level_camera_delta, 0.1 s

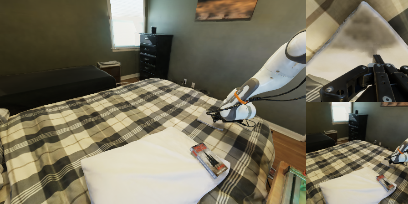R 520 592 734, -2 94 34, -100 0 -8, 0. Camera 710, 3 52 86, 100 -5 0

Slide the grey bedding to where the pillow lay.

R494516447490502499499
